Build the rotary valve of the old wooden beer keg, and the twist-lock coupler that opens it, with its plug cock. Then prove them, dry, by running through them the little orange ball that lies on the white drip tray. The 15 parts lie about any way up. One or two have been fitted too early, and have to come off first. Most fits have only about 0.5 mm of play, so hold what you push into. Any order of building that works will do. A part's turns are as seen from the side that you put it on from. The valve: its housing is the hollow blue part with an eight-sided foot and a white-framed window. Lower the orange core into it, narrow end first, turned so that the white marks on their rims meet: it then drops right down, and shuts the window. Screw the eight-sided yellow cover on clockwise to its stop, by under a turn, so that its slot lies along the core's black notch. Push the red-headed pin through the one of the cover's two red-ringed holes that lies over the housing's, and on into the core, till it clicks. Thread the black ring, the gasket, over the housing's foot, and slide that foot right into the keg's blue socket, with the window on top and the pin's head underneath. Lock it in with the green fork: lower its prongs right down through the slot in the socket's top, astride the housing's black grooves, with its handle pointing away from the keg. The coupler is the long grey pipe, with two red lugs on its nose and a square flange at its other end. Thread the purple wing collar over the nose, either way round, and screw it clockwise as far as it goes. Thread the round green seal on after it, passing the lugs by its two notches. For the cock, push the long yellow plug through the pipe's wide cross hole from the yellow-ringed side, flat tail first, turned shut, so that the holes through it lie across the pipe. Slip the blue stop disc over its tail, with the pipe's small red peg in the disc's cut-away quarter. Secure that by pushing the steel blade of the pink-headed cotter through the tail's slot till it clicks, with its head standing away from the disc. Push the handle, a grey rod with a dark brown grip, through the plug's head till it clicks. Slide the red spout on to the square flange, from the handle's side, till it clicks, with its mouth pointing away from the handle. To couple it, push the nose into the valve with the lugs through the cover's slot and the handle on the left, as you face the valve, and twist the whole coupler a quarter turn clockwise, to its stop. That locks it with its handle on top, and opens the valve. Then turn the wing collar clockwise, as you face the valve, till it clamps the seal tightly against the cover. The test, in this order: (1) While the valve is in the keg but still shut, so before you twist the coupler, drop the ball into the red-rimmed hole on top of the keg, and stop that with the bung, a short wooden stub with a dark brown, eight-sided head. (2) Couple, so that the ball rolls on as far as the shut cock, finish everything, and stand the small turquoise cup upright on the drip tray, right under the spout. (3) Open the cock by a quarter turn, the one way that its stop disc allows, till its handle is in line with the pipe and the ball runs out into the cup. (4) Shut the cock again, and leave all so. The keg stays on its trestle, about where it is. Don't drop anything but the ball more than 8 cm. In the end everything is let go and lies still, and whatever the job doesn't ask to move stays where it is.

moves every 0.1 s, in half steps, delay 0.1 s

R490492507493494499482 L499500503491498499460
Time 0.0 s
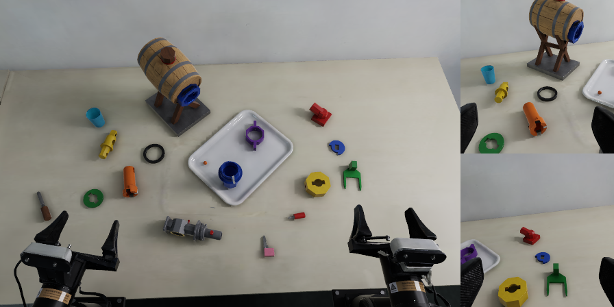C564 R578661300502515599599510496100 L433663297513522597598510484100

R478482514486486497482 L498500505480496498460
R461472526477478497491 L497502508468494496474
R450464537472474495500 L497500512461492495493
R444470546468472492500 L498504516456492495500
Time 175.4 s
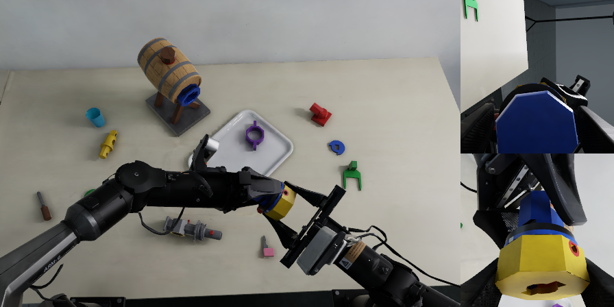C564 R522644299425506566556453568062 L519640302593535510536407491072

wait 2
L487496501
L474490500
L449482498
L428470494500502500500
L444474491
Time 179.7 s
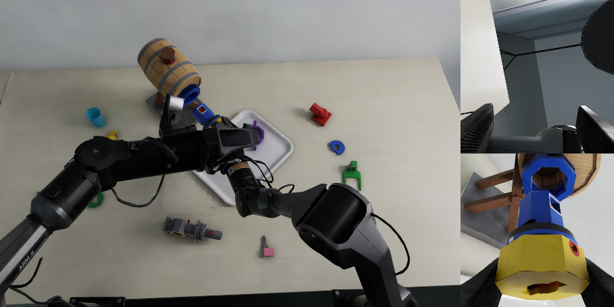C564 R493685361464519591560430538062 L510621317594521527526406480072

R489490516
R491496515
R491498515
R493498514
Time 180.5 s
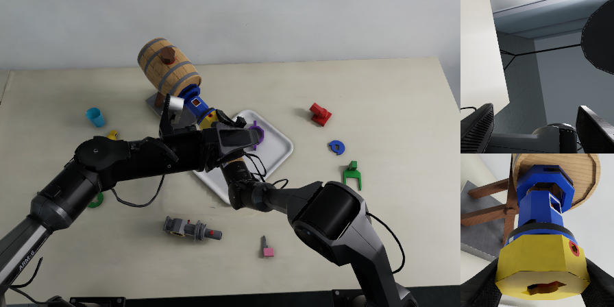C564 R490684365464517592560429537062 L510621317594521527526406480072

hold
R503496503
R503492503503502501490
R501490502
R501490502
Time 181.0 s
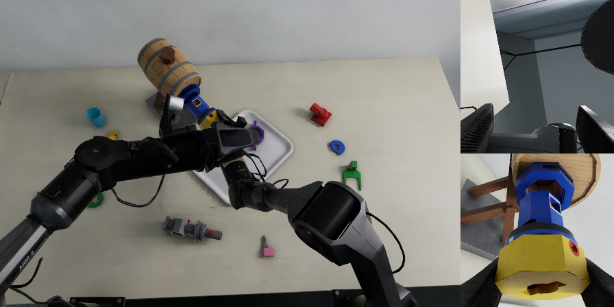C564 R490684365464518592561430537062 L510621317594521527526406480072

R500490500
R498490501
R498490501
R498490501
R500492500
R500492500
R500494500
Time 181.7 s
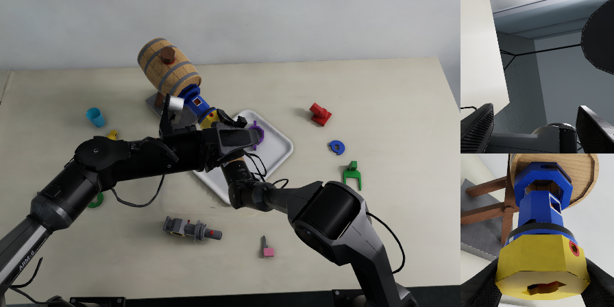C564 R490684365465517592561429536062 L510621317594521527526406480072

R499496498
hold
hold
hold
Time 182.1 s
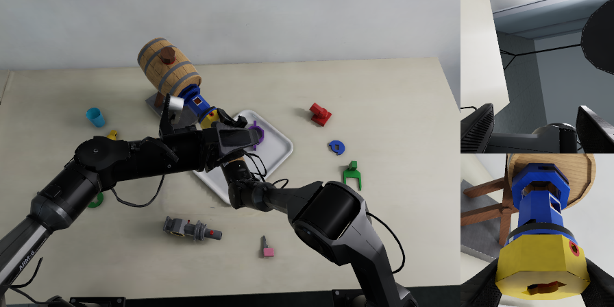C564 R491683366465516592561429536062 L510621317594521527526406480072

R496498500
R491498499499500503490
R491496504
R492498508
R493502509
R493506509
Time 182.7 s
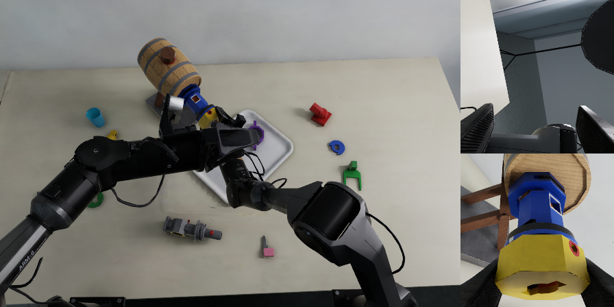C564 R489681366465514593563430535062 L510621317594521527526406480072

R493512509
R494510511
R493510509
R493508509
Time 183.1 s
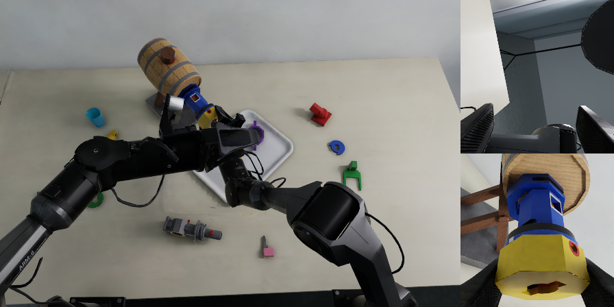C564 R489681366466515593563431535062 L510621317594521527526406480072

R493508509
R493508509
R493508509
R493508509
R493508509
R493508509
R493508509
R493508509
R493508509
R493508509
R493508509
R495508504
R500510500
R503510497
R503510497
R504510498
R502508499
R502508499
R502508499
R502508499
R502508499
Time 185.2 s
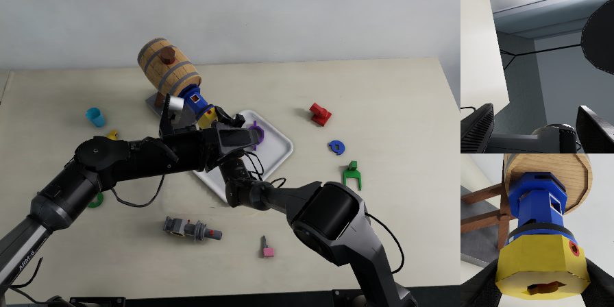C564 R489682366465515592562430535062 L510621317594521527526406480072

R503506501
R502506499
R502504499
R499504498
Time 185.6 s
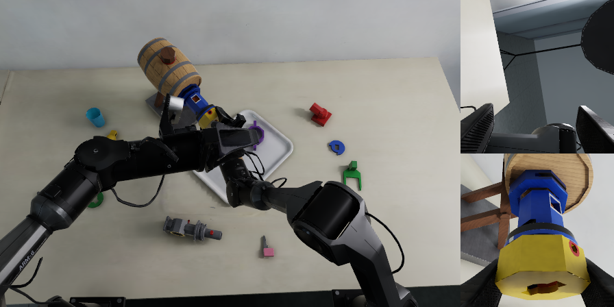C564 R489682366465516592562430535062 L510621317594521527526406480072

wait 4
R499500503
R497500503
R495500504
R494500507
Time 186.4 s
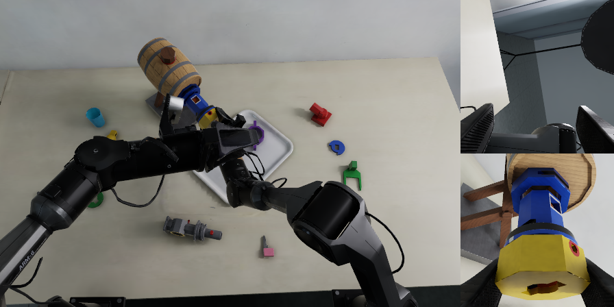C564 R489683366465517592562430536062 L510621317594521527526406480072

R492498508
R493500509
R493500509
R494500511
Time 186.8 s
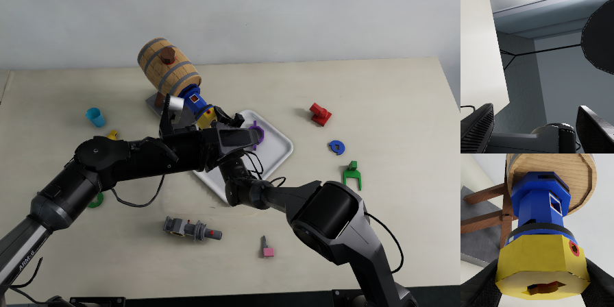C564 R488682367464516592562431536062 L510621317594521527526406480072

R495500509
R496500506
R497500503
hold
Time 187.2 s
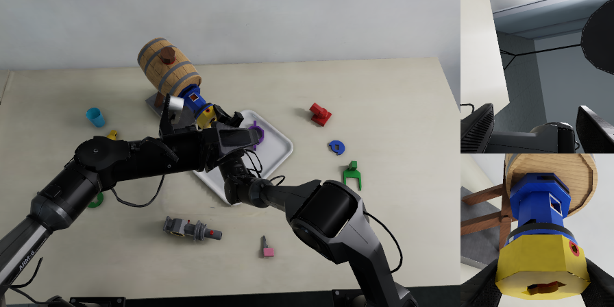C564 R488682368465516592562431536062 L510621317594521527526406480072

hold
hold
hold
hold
hold
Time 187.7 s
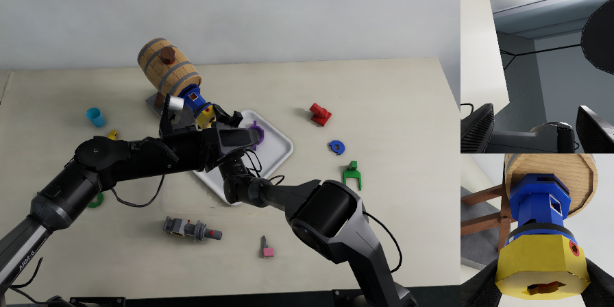C564 R488682368465516592562430536062 L510621317594521527526406480072

hold
R491500508
R484498518
R478494525
R478496525
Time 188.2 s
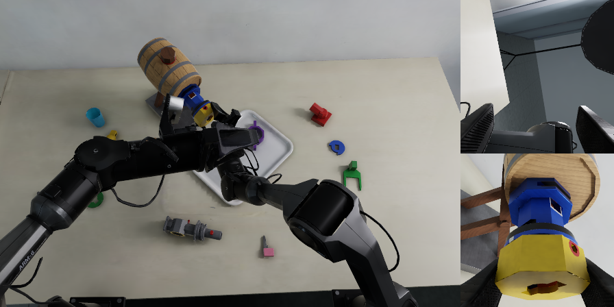C564 R486682370465516592562430535062 L510621317594521527526406480072

R484498518
R487498514
R488500514
R487500514
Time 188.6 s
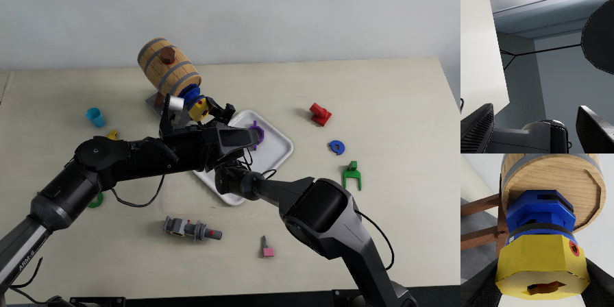C564 R483681373465516592563430535062 L510621317594521527526406480072

R488500514
R490500511
R491502510
R492502508
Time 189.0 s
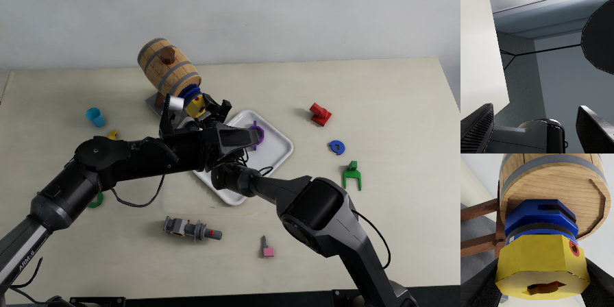C564 R481680375465515592563430535062 L510621317594521527526406480072

R492502508
R496502506
R497504503
R496502502
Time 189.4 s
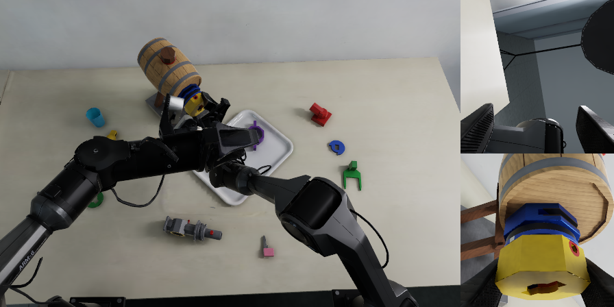C564 R480680376465516593562430535062 L510621317594521527526406480072

R497502503
R496502502
R497502503
R497502503
R496502502
R497502503
R497502503
R497502503
R496502502
R497502503
R497502503500498500515
R497502503500498500515
R498504501499498498510
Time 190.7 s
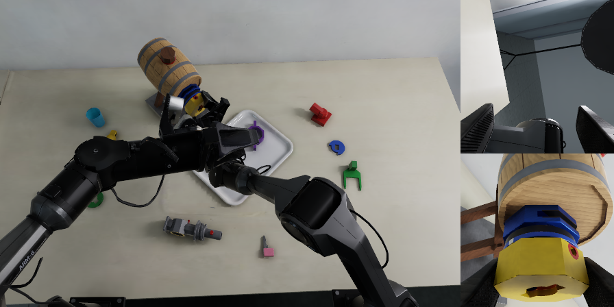C564 R480679377465515593563430535070 L510621317594521527526406480072

R502514499
R504516498
R503514497
R508508483
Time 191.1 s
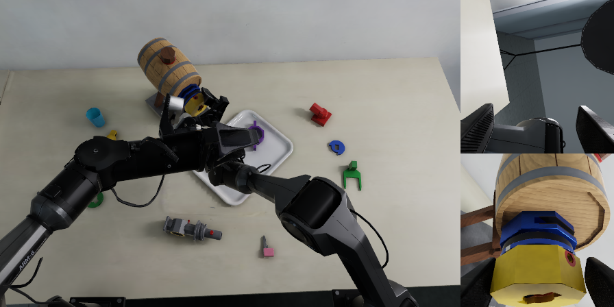C564 R480679377465515592562430535075 L510621317594521527526406480072

R513504470
R514494461500502500500
R510478463504502505500
R508472468507502506500
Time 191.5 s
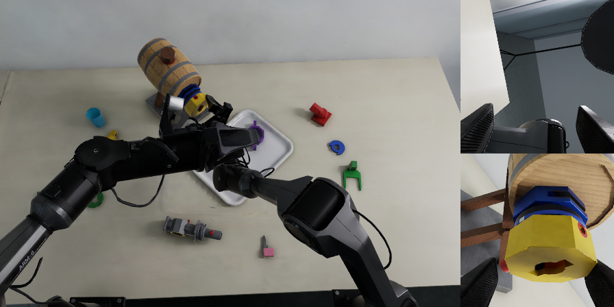C564 R483683373465519592560429537075 L510621317594521527526406480072

R506474473504502505500
R505476476504502505500
R506478478504502505500
R507478480504502505500
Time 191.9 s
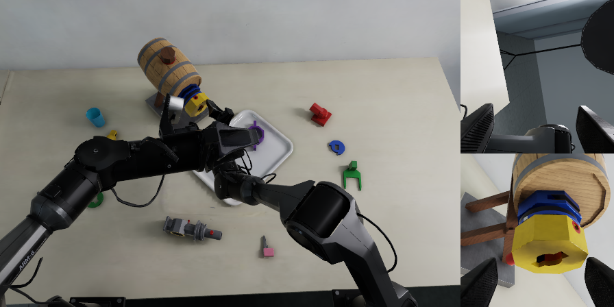C564 R483681369465518592560429537075 L510621317594521527526406480072

R507478482504502505500
R506478484504502505500
R504480489504502505500
R501482493
